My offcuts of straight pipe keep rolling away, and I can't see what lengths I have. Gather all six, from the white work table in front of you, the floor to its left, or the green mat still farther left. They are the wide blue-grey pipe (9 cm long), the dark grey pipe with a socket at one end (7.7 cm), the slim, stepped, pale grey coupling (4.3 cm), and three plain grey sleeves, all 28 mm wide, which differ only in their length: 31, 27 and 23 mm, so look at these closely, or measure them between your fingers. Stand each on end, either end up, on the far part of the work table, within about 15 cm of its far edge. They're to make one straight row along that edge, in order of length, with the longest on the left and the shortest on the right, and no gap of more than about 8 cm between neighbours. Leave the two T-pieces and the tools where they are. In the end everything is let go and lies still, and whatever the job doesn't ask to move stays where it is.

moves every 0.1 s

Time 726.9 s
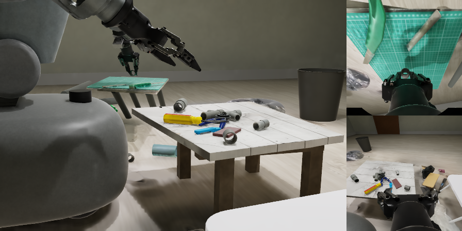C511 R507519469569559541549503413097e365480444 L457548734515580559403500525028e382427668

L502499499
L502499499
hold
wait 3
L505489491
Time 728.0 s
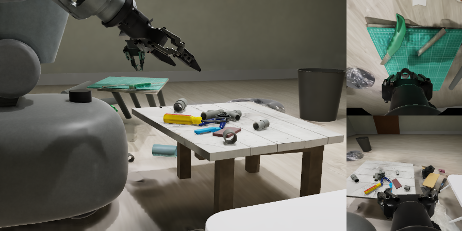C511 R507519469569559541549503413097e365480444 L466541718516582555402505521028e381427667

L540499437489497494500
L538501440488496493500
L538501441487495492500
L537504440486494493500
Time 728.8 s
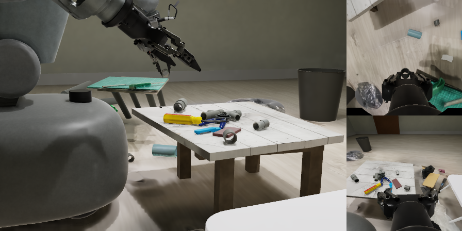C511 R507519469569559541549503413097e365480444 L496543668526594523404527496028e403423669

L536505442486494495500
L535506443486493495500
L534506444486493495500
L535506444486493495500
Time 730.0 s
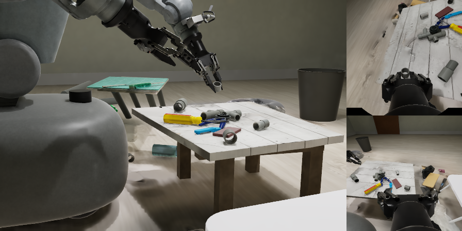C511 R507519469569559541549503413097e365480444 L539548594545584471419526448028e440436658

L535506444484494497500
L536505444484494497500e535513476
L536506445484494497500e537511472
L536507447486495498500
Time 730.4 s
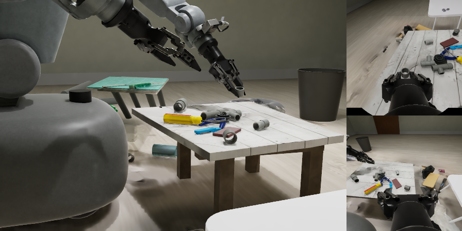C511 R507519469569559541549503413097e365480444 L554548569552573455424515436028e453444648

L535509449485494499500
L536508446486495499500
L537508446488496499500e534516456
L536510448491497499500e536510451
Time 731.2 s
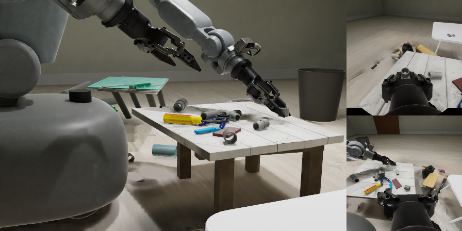C511 R507519469569559541549503413097e365480444 L576556531557559443429500429028e472459617

L504517500e509498483
L501511504
L501503503
hold
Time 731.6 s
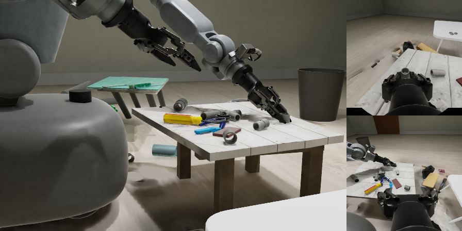C511 R507519469569559541549503413097e365480444 L577559531557560444429500429028e474459613

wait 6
L500502499
L500504499
L500504500500500500523
L499503501500500500523
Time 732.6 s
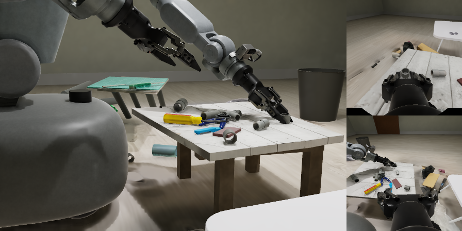C511 R507519469569559541549503413097e365480444 L578560531557559444430501429039e474458614

L492494506500500500517e504483507
L486486512e502474517
L473481527503504501509
L461479536503507502508
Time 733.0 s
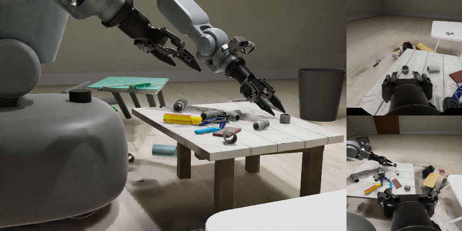C511 R507519469569559541549503413097e365480444 L570554539556561443428502431054e473448622

L454483542505514503506
L452487541506520504500
L455489545506521503500
L457489548505520502500e486469522
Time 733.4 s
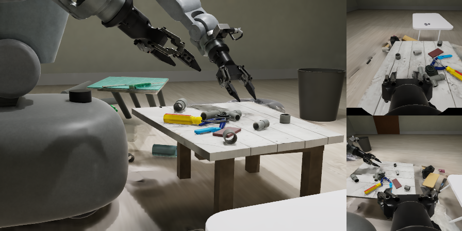C511 R507519469569559541549503413097e365480444 L551548557536567435411503454057e467434636

L457489548504521502500e486474519
L457489549504521502500
L460488551503520502500
L461486551503521501500
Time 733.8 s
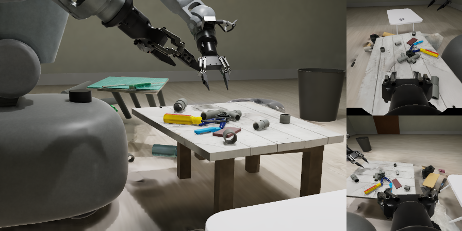C511 R507519469569559541549503413097e365480444 L532543575511571430401501486057e461426643

L461487550502521501500
L460488549501520501500
L459498540500517501500
L460506530500514500500e482510516
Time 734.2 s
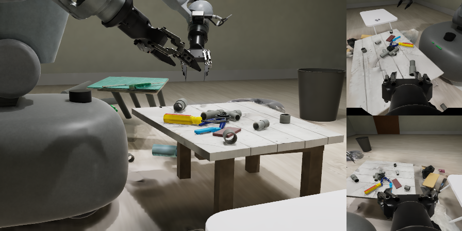C511 R507519469569559541549503413097e365480444 L515539593490571431401500515057e456424648

L469515511500508501500e485515512
L480518494
L490511489
L495504497
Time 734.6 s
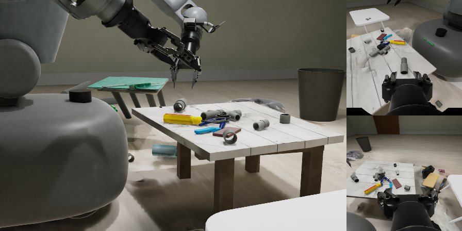C511 R507519469569559541549503413097e365480444 L508544592487571431402500519058e453428650

L499501502
L499501502
L499501502
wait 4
L499512489500501500500
L498523478
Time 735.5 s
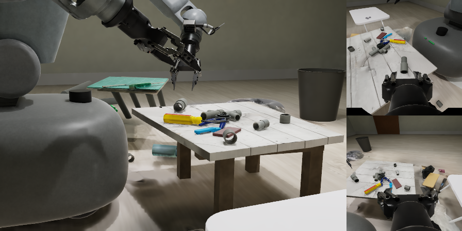C511 R507519469569559541549503413097e365480444 L508548590487571431402500519058e454430650

L496528470
L496528470
L496521476
L496514483e504513495
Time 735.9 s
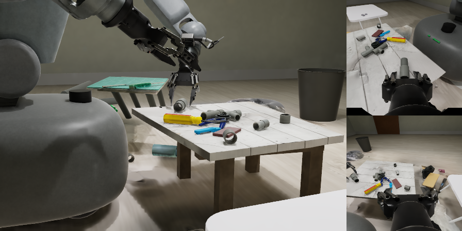C511 R507519469569559541549503413097e365480444 L506558581486571431402499520058e458436646

L500506492499501500469e501508498
L501501495499501500469
L503499499500500499479
L502499498500500499493
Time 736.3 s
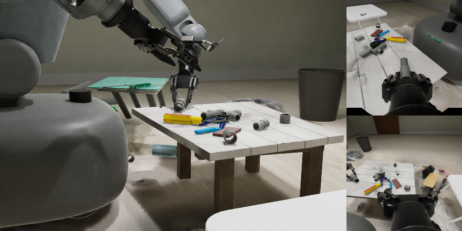C511 R507519469569559541549503413097e365480444 L505559579485571431402500520034e458437645

L502499499500500500493
L501499499500500500493
L502491499
L501483499
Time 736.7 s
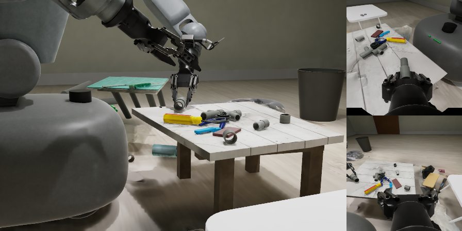C511 R507519469569559541549503413097e365480444 L506557579486571431402500520034e458436646

L501477500
L499476499
L499485499
L499495499
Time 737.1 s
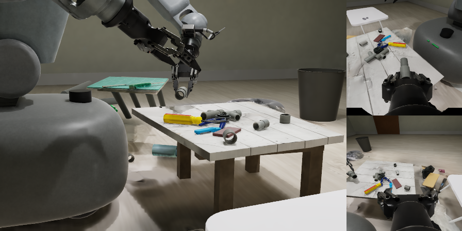C511 R507519469569559541549503413097e365480444 L506550579486571431402500520034e456430648

L498500500
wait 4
L507488502503502495504
L514476504507504491500
L528474506515509481500
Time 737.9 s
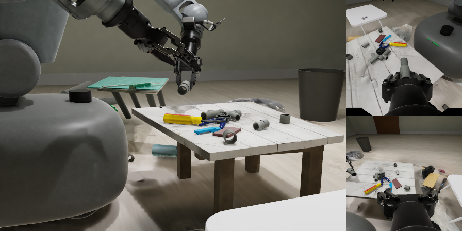C511 R507519469569559541549503413097e365480444 L511545582491578438403508525034e456424648

L534482508521515474500
L534487505523518475500
L534492504525518476500
L535496506525519477500e514478481
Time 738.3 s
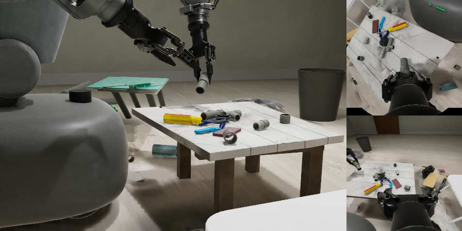C511 R507519469569559541549503413097e365480444 L527541586513594470421528554034e459410643

L535497506525520478500e516484479
L537499506525519477500
L537499506525519476500
L534502508526519477500
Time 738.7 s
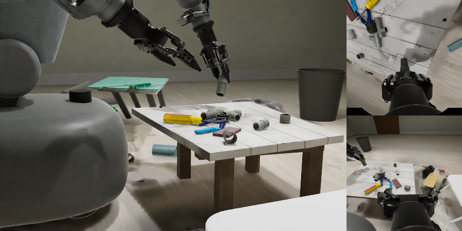C511 R507519469569559541549503413097e365480444 L544540591542591499450525583034e467406633

L534503508527518478500
L534507507526515481500
L532512508525513484500e525527467
L526518508516508490500e514535486
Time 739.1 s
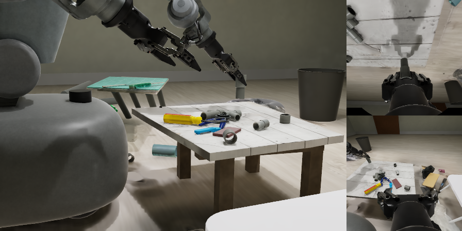C511 R507519469569559541549503413097e365480444 L558543594566573516473503596034e477411619

L518524507506502496500
L512517503
L507511500e498521509
L503506500e496515511
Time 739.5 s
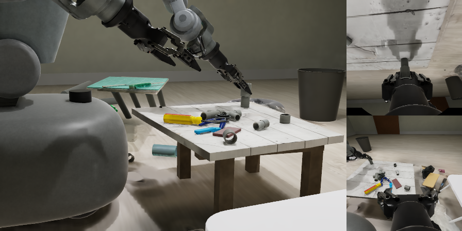C511 R507519469569559541549503413097e365480444 L562549595569570518475500597034e478420619

L499505501
L497504501
L497504501
L497504501
L497504501
L497504501
L497504501
L498502501500500501523
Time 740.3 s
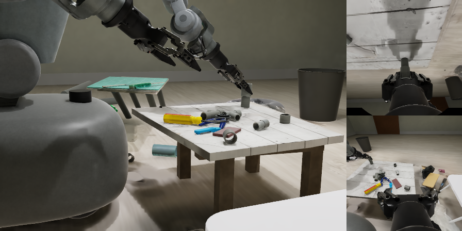C511 R507519469569559541549503413097e365480444 L562549595569570518474501597036e477421620

L500500500500500500523
L494488499500500499517
L486479498e488492521
L466480506497499499500e477492538
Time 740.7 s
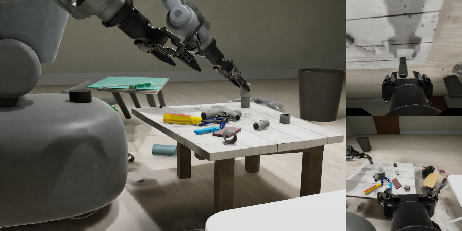C511 R507519469569559541549503413097e365480444 L557544596569570518474501596056e473419626

L449487513493498499500
L438497519485495500500
L438502521479492500500
L438503526475489500500e418517570
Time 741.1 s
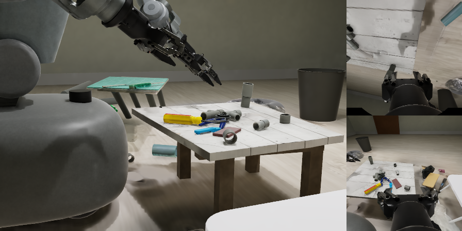C511 R507519469569559541549503413097e365480444 L534543605569572508465523591056e454418648

L440501523472488500500e402522566
L440499523471487501500
L442495520472487501500
L442491521473487503500
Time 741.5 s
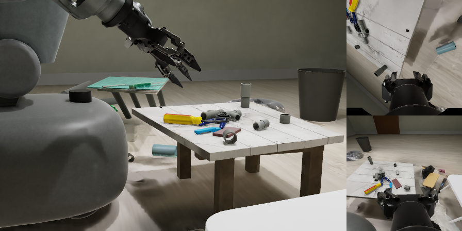C511 R507519469569559541549503413097e365480444 L508543615566574490448555566056e412425667

L441488520473487505500
L443486519475486507500
L443487518476486509500
L446498517478485511500
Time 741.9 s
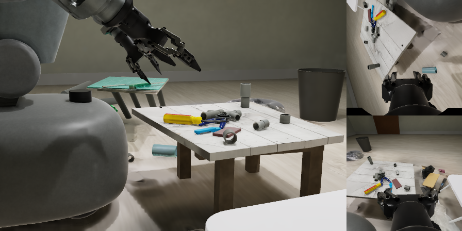C511 R507519469569559541549503413097e365480444 L482540622559577474430564531056e369430664

L448508519480484513500
L456530517482485517500
L464547516484484519500
L473559512486485521500
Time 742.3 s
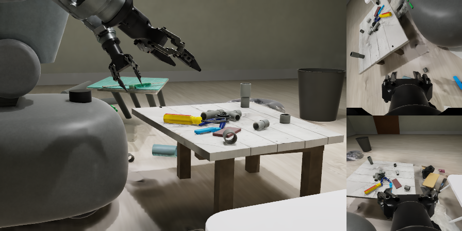C511 R507519469569559541549503413097e365480444 L465553626546581464412548496056e366432661

L478564511487485523500
L482566511489486524500
L483568512490486524500
L485569509493489520500
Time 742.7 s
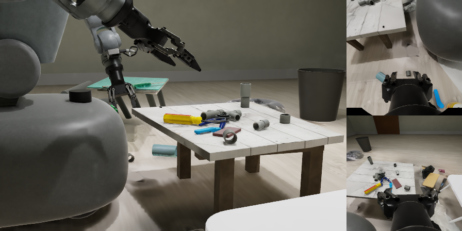C511 R507519469569559541549503413097e365480444 L459579627527585455406513468056e408429668

L491567509495491516500
L498554504497495509500
L502543502500499504500e540535482
L503523502e526517488
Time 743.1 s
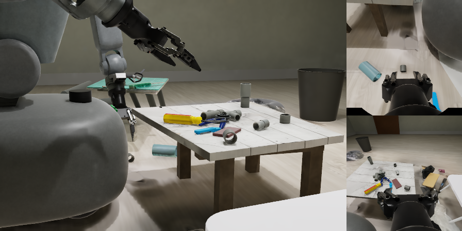C511 R507519469569559541549503413097e365480444 L457599627519586453408499461056e428444663

L501508503
L500501505
hold
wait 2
L505511495506499502500
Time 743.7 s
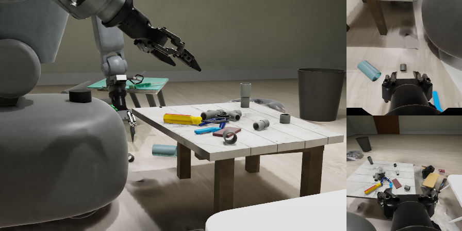C511 R507519469569559541549503413097e365480444 L457601628518588456408500461056e431446661

L509521489510498504500
L510525478507499503500
L508528482505500502500e534520477
L503523489503500502500e534516476
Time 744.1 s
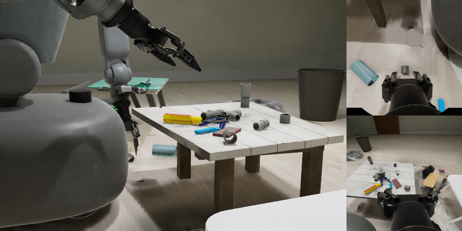C511 R507519469569559541549503413097e365480444 L461611622516592465409500459056e441451655

L503516495
L499509501501501500465
L499503501501501500465
L499500501500500500475
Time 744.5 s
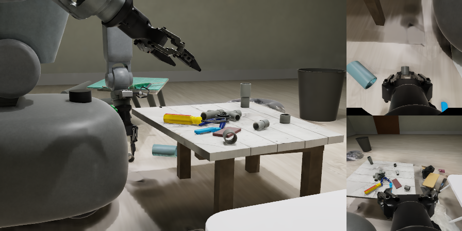C511 R507519469569559541549503413097e365480444 L461614622515593466409500460028e447453650

L500500499500500500493
L501500499500500500494
L500500499500500500494
L500492499500500500504
L500484499
L501478500
